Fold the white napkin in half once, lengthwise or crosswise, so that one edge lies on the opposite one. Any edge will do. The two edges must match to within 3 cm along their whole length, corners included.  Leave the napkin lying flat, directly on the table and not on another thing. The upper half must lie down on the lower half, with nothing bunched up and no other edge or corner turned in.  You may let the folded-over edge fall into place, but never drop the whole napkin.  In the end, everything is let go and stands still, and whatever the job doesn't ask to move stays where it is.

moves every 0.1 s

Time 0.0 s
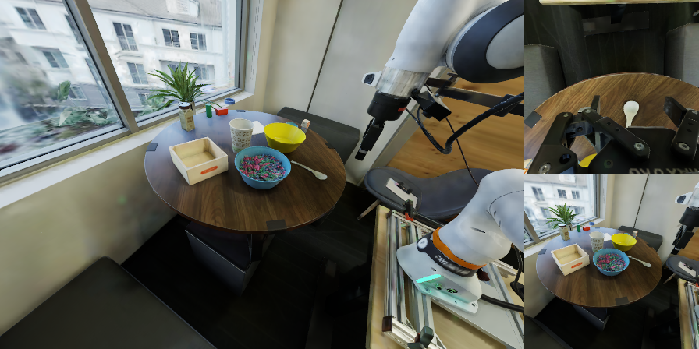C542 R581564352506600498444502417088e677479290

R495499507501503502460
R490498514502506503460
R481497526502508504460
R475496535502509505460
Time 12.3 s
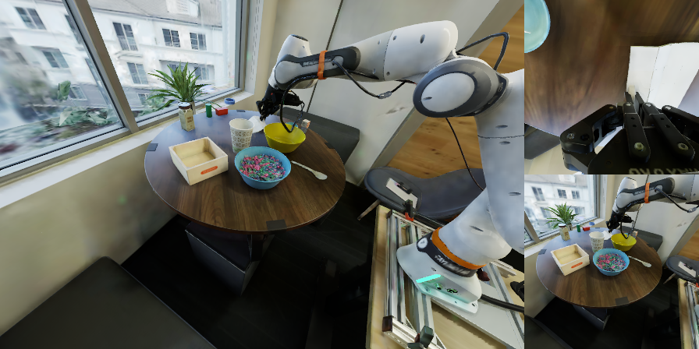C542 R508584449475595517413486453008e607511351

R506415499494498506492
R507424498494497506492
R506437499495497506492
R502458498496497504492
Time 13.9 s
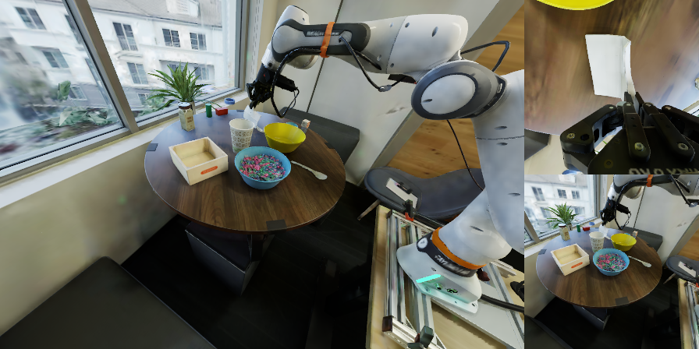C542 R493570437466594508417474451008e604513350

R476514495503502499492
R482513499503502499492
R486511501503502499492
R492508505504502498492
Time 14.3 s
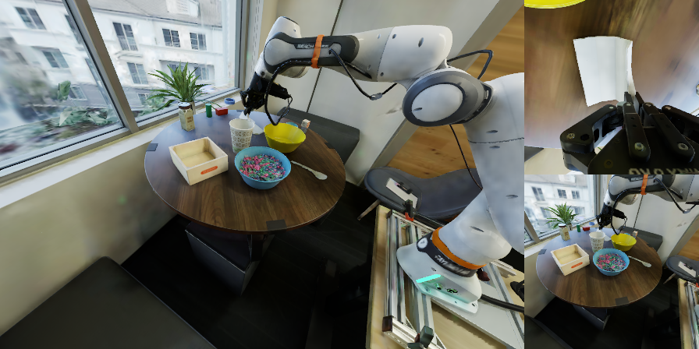C542 R488577434467594508416474451008e601517350

R497506507505502497492
R501504509505502496492
R504505510506502495492
R507506511506502495492
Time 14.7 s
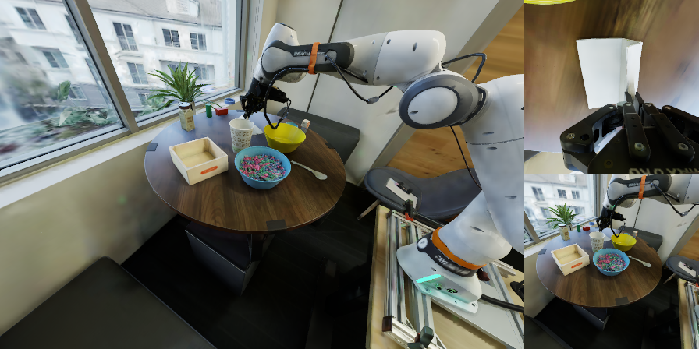C542 R489581435469595510416478451008e600518350

R510507512506502494492
R513508513506502494492
R516509514506502494492
R518508514506502494492
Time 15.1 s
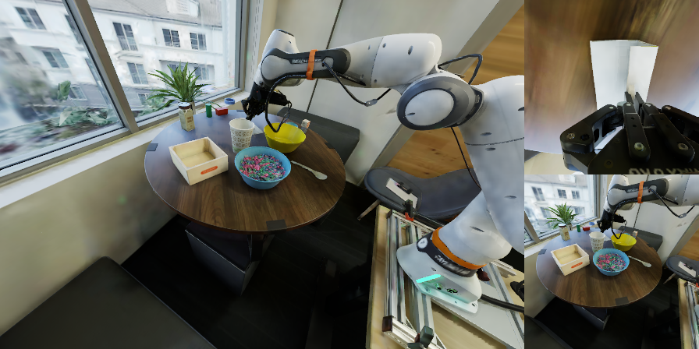C542 R492586438473595512415482450008e600519351

R520507514506502494492
R521503513506501494492
R520500512505501494492
R518496509505500494492
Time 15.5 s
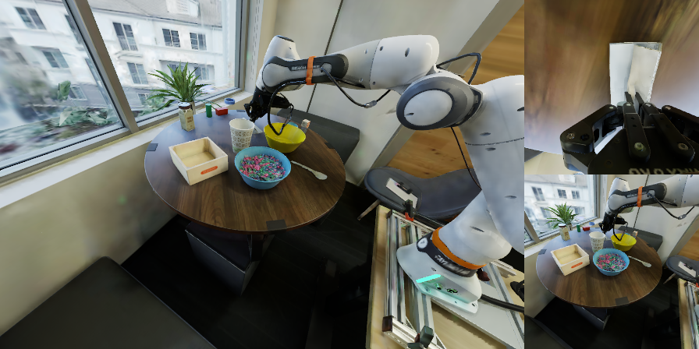C542 R496589442476596515414486451008e600519351

R518496507504500495492
R518496507503500495492
R518496506503500496492
R517495505503500496492
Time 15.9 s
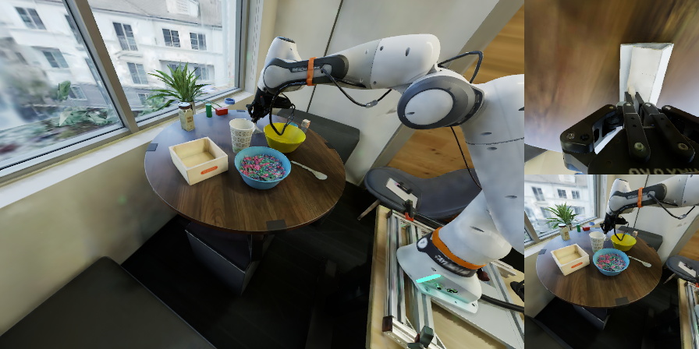C542 R498590443478596517413488452008e601518351

R517495505502499497492
R517495506502499497492
R516495505502499497492
R515496504502499497492
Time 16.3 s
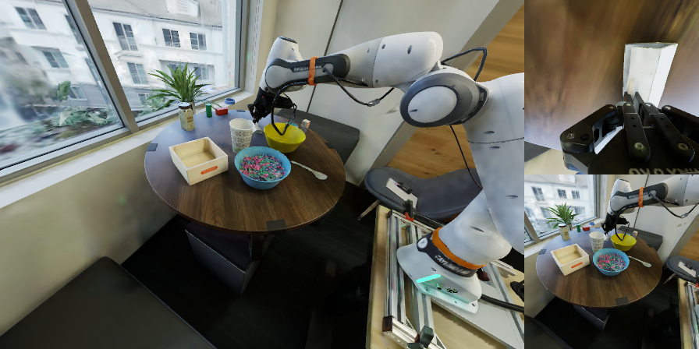C542 R500590444478596517413488452008e602517351

R512496503502499497492
R510495502502498497492
R508492501502498497492
R507490501502498498492
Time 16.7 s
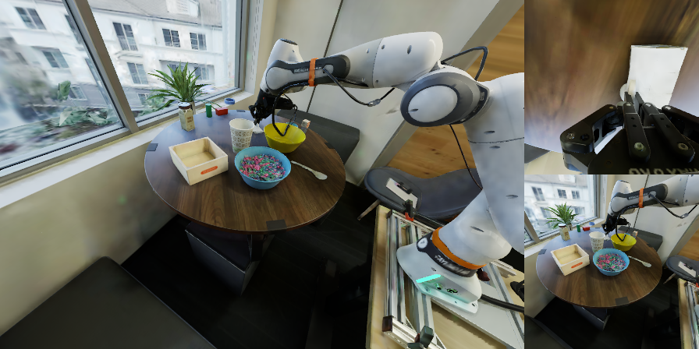C542 R501591444478596517413489452008e602517351

R507490502502498498492
R507490502502498498492
R507490502502498498492
R507490501502499498492
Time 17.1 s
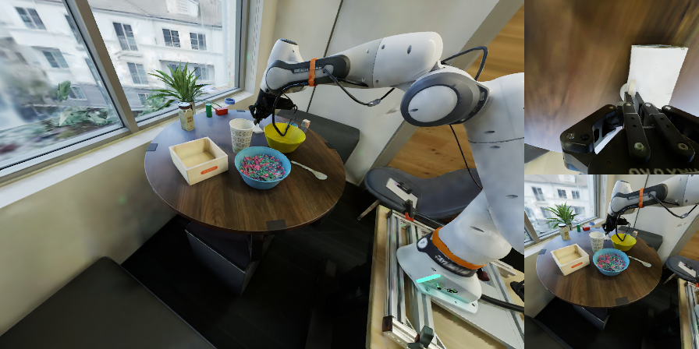C542 R501591445479596517413489452008e602517351

R507490501502499498492
R507491501502499498492
R506492501502499498492
R506493501502499498492
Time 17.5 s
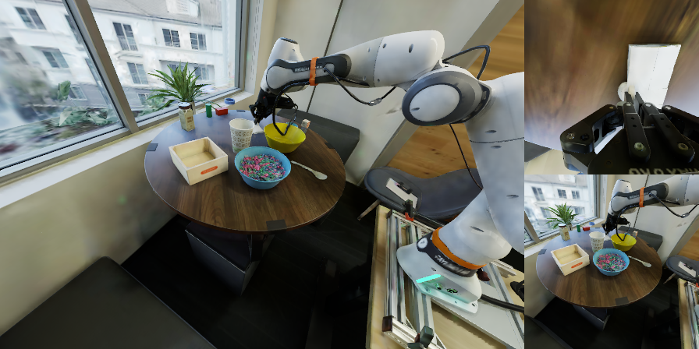C542 R501590445479596517413489452008e602516351

R506493501502499498492
R505493501
R505493501
R505493501
R505493501
R505493501
R505493501
R504494501
